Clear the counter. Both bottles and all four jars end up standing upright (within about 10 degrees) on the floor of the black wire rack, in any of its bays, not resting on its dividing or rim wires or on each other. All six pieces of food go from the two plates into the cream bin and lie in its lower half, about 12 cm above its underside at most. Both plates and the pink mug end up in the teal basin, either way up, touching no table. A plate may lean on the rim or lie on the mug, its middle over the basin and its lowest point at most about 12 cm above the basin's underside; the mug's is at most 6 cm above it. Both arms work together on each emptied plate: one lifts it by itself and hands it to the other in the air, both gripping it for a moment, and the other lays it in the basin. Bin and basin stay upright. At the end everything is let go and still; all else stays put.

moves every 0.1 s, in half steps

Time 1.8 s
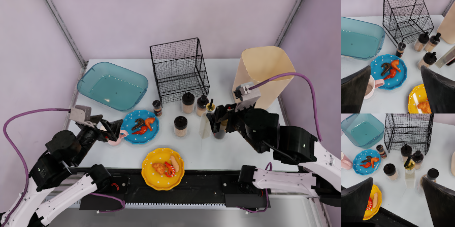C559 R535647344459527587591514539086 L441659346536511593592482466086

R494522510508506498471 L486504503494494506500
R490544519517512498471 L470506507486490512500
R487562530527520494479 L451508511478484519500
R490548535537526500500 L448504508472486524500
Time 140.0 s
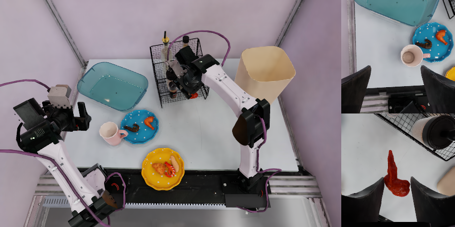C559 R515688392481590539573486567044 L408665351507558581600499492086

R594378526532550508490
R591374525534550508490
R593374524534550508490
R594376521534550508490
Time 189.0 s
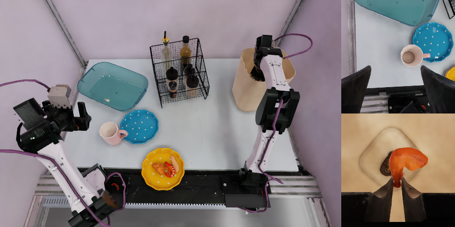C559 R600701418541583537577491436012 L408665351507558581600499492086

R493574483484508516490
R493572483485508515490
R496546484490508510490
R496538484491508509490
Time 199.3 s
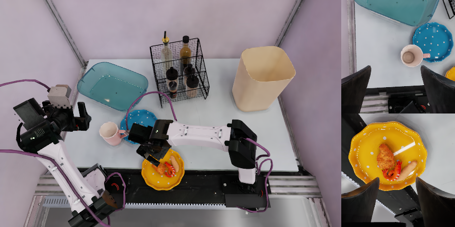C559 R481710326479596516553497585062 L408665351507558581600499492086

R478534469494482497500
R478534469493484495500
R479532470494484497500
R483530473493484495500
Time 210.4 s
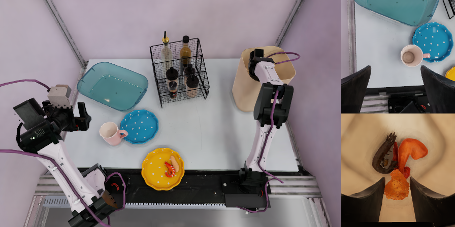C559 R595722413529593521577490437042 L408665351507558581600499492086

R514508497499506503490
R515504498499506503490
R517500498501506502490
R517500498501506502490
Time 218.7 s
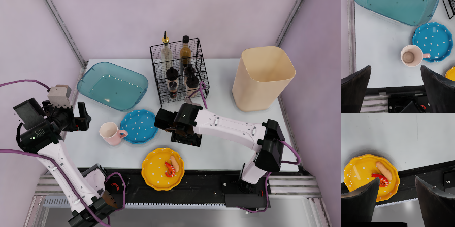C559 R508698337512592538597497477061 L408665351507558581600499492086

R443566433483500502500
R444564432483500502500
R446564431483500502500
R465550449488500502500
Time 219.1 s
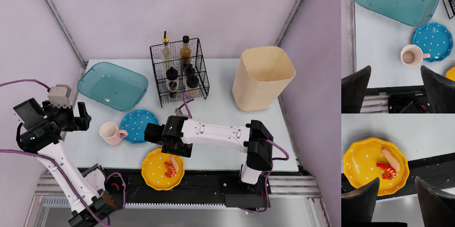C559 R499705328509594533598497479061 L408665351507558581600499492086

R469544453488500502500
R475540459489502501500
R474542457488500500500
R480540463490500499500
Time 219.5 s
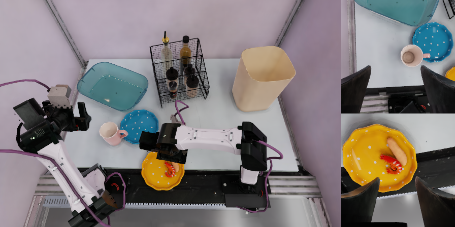C559 R494710323508595530598498479061 L408665351507558581600499492086

R482532467490500499500
R486526471493500499500
R487524473493500499500
R488522475493498499500
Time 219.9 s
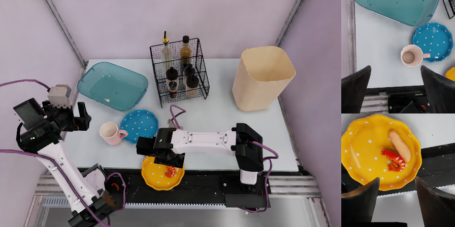C559 R492712319508596528598498479061 L408665351507558581600499492086

R487520477493498499500
R488520479493498499500
R487520477493498499500
R488516479494498501500
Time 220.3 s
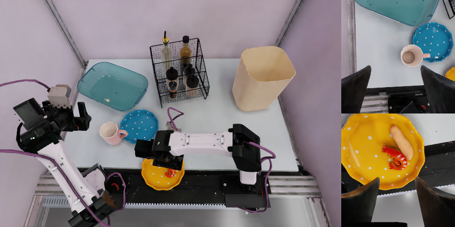C559 R491714318508596527598498480061 L408665351507558581600499492086

R490512482
R495510487
R497508490
R500508491
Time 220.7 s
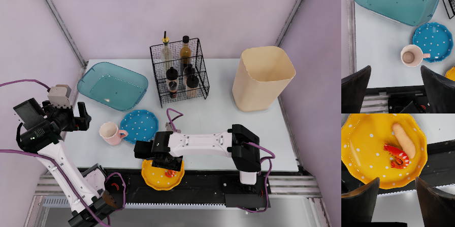C559 R490714317506596526598499480061 L408665351507558581600499492086

R500508491
R500508491
R501508493
R502506495
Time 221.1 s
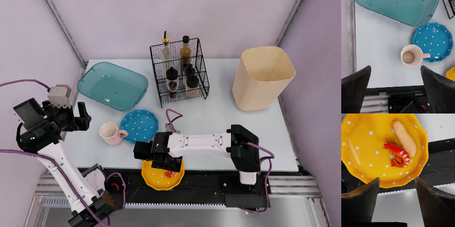C559 R489715316506597525598499480061 L408665351507558581600499492086

R504504498
R504502500
R504502500
R504502500
R504502500
R504502500
R504502500
R504502500
hold
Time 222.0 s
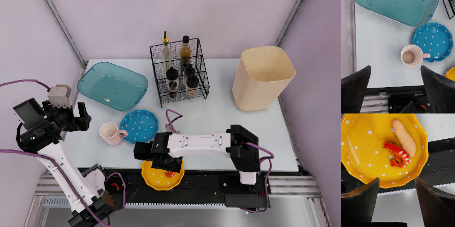C559 R490715316507597524598498481062 L408665351507558581600499492086

hold
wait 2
R501516502
R503534501
R503550501
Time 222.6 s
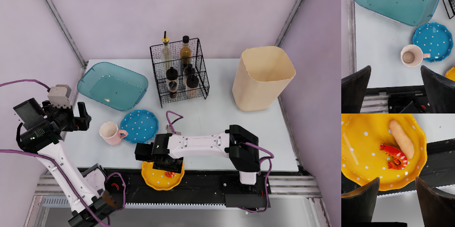C559 R491719315508597524598496481062 L408665351507558581600499492086

R497554504501502502500
R493554504
R490558503
R490556503
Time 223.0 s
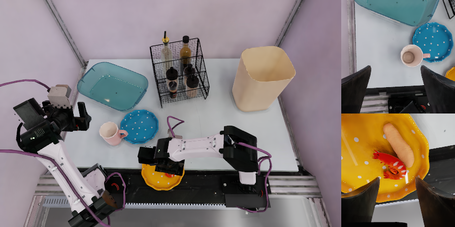C559 R492727315509597524598496480062 L408665351507558581600499492086

R489554504
R487536505
R487518505
R488506502
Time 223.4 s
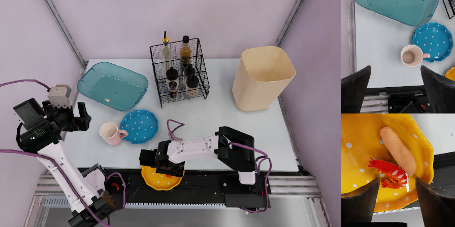C559 R493732315509597524598496480061 L408665351507558581600499492086

R490506503
R490506503
R490506503
R492506502502502504460
R492504502502502504460
R498504501500502500460
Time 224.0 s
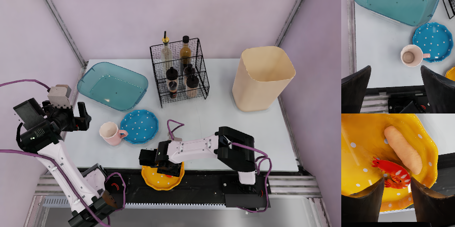C559 R491732316507597524598498480044 L408665351507558581600499492086

R503504501499502498460
R501504502499502498460
R501504502499502498460
R503470501
R504436503
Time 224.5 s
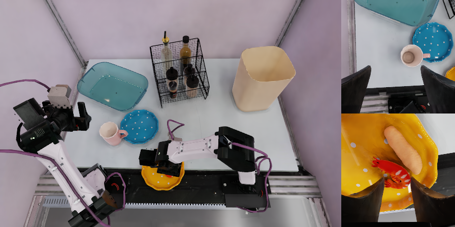C559 R491732316507597524598498479044 L408665351507558581600499492086

R517404518504502498490
R531376535505502497490
R555378550509502495490
R573384567511504494490
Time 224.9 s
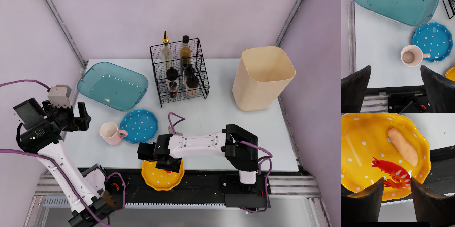C559 R492722319507597525597499476044 L408665351507558581600499492086

R580400570514502492490
R582410569513498491490
R579414568515496490490
R578414567514496492490
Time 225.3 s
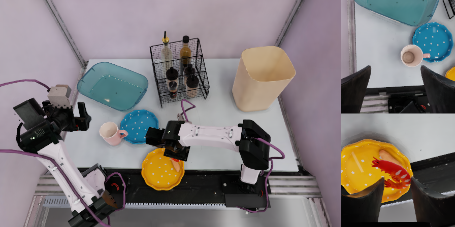C559 R501714329512595528596497471044 L408665351507558581600499492086

R585404576517498493490
R594394583518498492490
R600386591521500493490
R606386592522498490490
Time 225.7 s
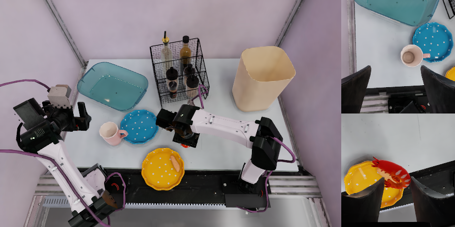C559 R511704341514593534594498466044 L408665351507558581600499492086

R610388588524498489490
R614390586523498487490
R614390583523498487490
R616390582522498486490
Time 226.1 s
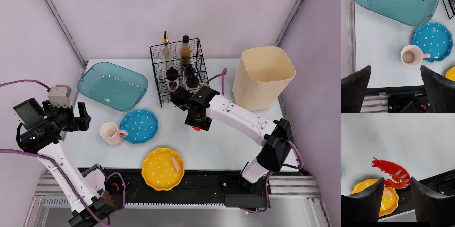C559 R524693356519590540592499461044 L408665351507558581600499492086

R616390578522500486490
R617390575523500483490
R606398565521498484490
R601406554518498483490
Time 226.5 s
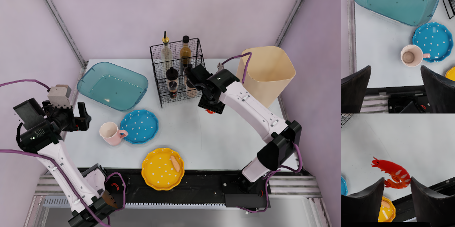C559 R537682369524585546590499456044 L408665351507558581600499492086

R590414544516498484490
R587418541515498482490
R588422543515500482490
R586428544513502482490
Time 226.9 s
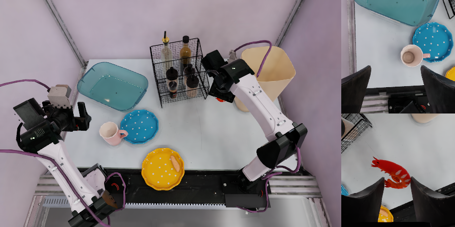C559 R548673377528581551588499453044 L408665351507558581600499492086

R587432546513504482490
R585430547513504482490
R584430545513502482490
R585428547514504481490
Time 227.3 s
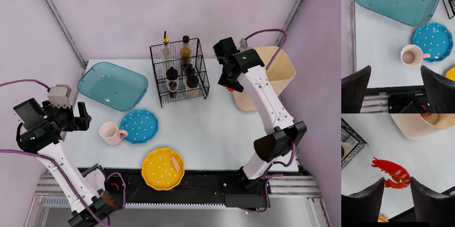C559 R558667386534578553586497449044 L408665351507558581600499492086

R587430546514504481490
R585432547517504481490
R587434550517506481490
R586432553520506482490
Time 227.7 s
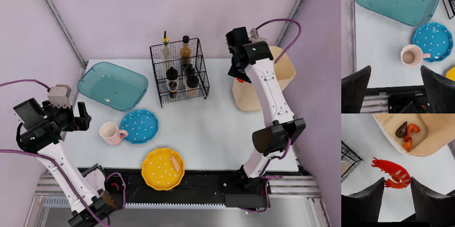C559 R568663394541574554583494445044 L408665351507558581600499492086

R585430554520506482490
R585434554520506482490
R586436553520506482490
R587438555520506482490
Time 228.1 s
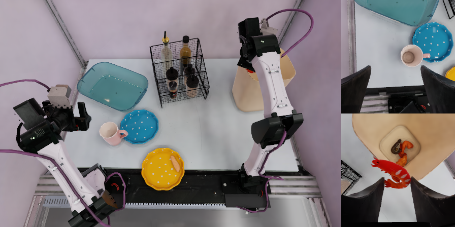C559 R579659403547569555580493441044 L408665351507558581600499492086

R588440556521506484490
R588444556521506484490
R587446555523506483490
R586452556522506486490
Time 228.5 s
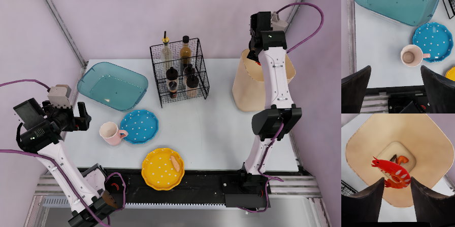C559 R589659411552565555577492437044 L408665351507558581600499492086

R584452557523506487490
R574472551518504492490
R562496541513502495490
R538520523505500502490
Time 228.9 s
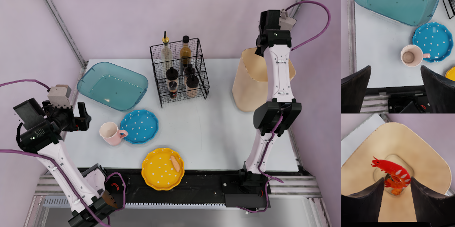C559 R601662419556562555573493432044 L408665351507558581600499492086

R521542513500496504490
R510554506495496507490
R505556502494496510490
R504546500498498513490
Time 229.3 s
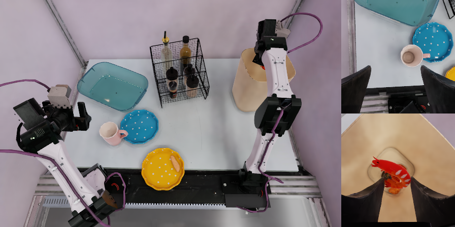C559 R601676419553569549574489434044 L408665351507558581600499492086

R505550502499500514490
R504556500495500516490
R504560500494502517490
R503562501492502518490
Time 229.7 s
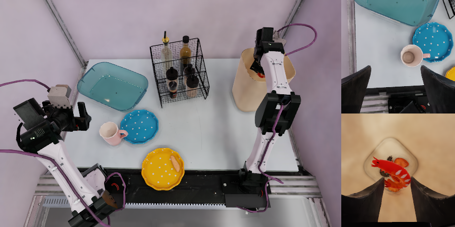C559 R601689418548577542574490434044 L408665351507558581600499492086

R501566497491502516490
R500568496489500517490
R501566493491500516490
R499566494490502519490
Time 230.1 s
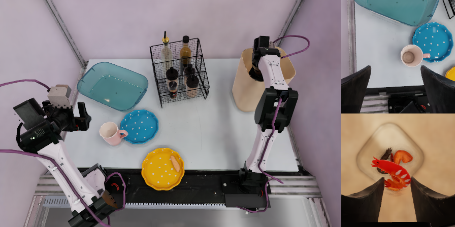C559 R600703416542584533575489435044 L408665351507558581600499492086

R498564492490502519490
R501536497496502514490
R497530495496502514490
R497522495497502511490
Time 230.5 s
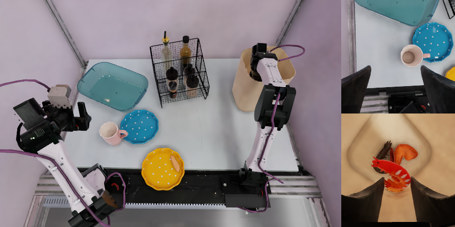C559 R598713415536589526575489434044 L408665351507558581600499492086

R500522496499502510490
R502520495499500510490
R503516494498500508490
R504508500499500507490
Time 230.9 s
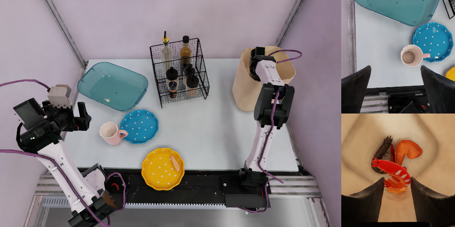C559 R597719413533592522575489435044 L408665351507558581600499492086

R504504500501500506490
R504502500501502506490
R506500499501502506490
R506500499501502506490
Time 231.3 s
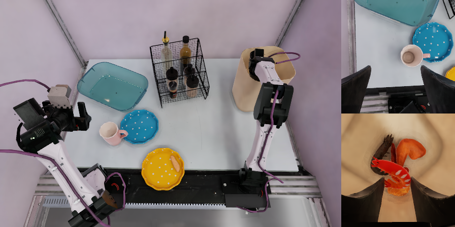C559 R596722413531593520575489435044 L408665351507558581600499492086

R506500499501500506490
R506496499
R506490499
R507486501
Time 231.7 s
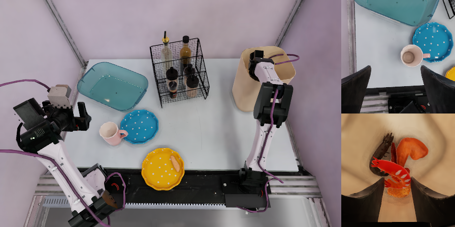C559 R596724412530594519575489435044 L408665351507558581600499492086

R510484501
R510482501
R510482501
R510482501
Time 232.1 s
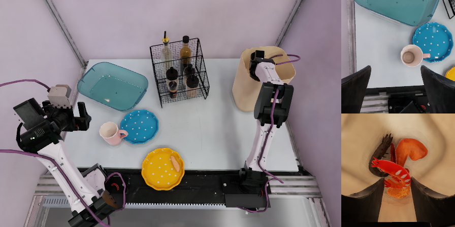C559 R597725412529594519575490434044 L408665351507558581600499492086

R505482502
R502482504
R499482503
R499484503
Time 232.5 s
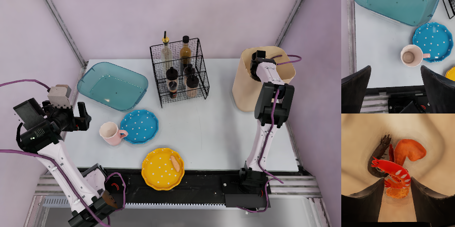C559 R597725412528594519574491434044 L408665351507558581600499492086

R499484503
R499484503
R499484503
R499488503
